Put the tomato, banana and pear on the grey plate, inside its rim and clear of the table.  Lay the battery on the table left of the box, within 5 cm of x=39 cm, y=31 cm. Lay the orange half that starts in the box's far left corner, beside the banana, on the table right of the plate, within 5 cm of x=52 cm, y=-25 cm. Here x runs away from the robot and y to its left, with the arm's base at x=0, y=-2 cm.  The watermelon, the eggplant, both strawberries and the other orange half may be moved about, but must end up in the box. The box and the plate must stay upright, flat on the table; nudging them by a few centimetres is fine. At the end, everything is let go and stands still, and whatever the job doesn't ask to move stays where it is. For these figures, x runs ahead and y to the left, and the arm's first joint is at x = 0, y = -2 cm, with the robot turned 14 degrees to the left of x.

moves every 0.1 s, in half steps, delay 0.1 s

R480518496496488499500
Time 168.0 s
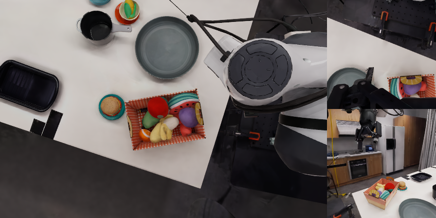C586 R551661276527596511507510401088e650579255

R461536491493476496500
R430562484489458495500
R408580480483446492500
R395592477482438490500
R388596477480434489500
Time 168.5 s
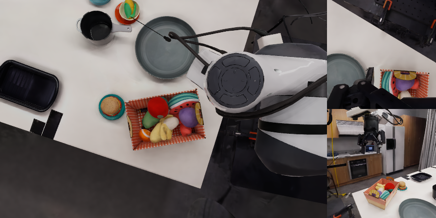C586 R542669273525596512527505404088e641577257

R382594480480434489500
R377592481480432489500
R375590482480432489500
R373590482480432489500
R371592482482432490500
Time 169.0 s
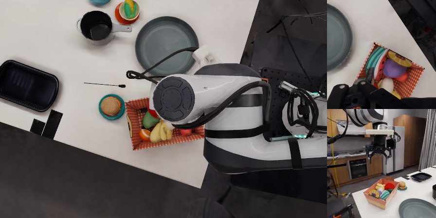C586 R524688268526596510564491423088e617575260

R371594482482432490500
R371594482482432490500
R371594482482432490500
R379584483483438492500
R389576484485444493500
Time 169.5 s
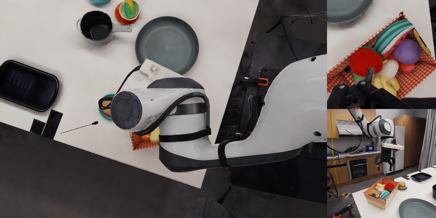C586 R504705264527596509588480457088e591581260

R405562487489452495500
R418550490491458496500
R439530497494472499500
R457514501496482499500
R470502504500490500500
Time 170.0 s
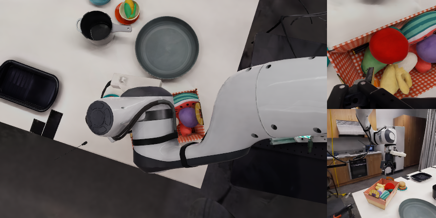C586 R492716261528596509595474482088e576590260

R481496504500494500500
R485494505
R489494504
R491496504
R495498503
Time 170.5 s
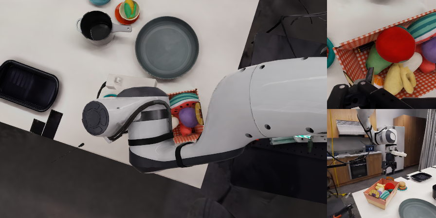C586 R489716262527596510596475485088e574591261

hold
hold
hold
hold
hold
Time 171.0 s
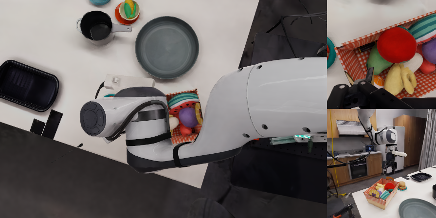C586 R488716262527596510595474485088e573592261

hold
R508522508
R513544515
R521576523
R527600526
R528602523
R527594516
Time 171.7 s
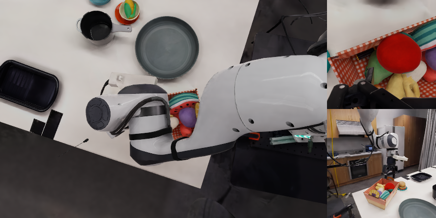C586 R491726265529595510595472485088e570594262

R522576511
R519560508
R515546507501502506500
R513536507501502506500
R509522506501502506500
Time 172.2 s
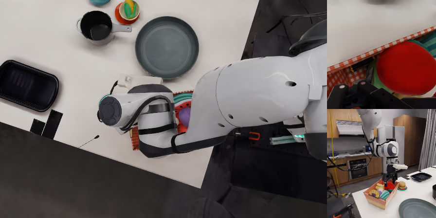C586 R494739267530595509595472486088e566598263

R507514506501502506500
R505506505501502506500
R505504505503502507500
R505504503
R505504503
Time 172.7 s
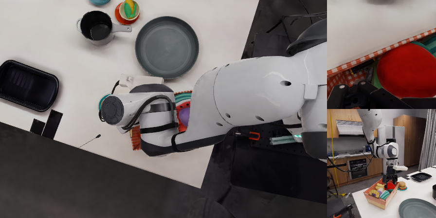C586 R495741267529595509595473486088e565599263

R507502504
R506496501
R504492499
R503490497
R501490496
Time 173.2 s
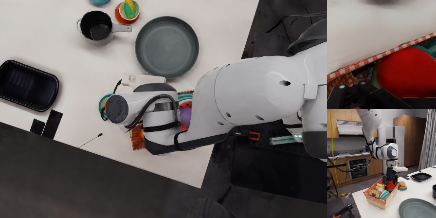C586 R495742268527596509596475485088e566598263

R500494498
hold
hold
hold
hold
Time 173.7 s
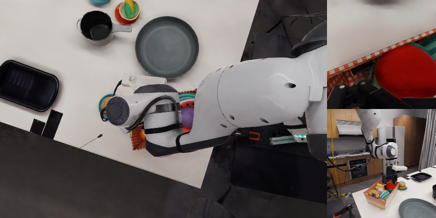C586 R495741267526596510596475484088e567597263

hold
hold
R500502500498500498460
R500502500498500498460
R500502500498500498460
R500502500498500498460
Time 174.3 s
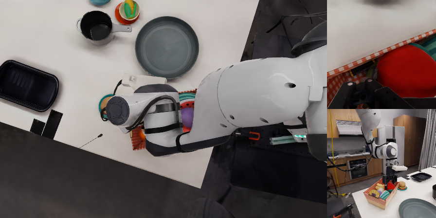C586 R495741267526596510596475484073e567597263

R500502500498500498460
R500502500498500498460
R500502500498500498460
hold
hold
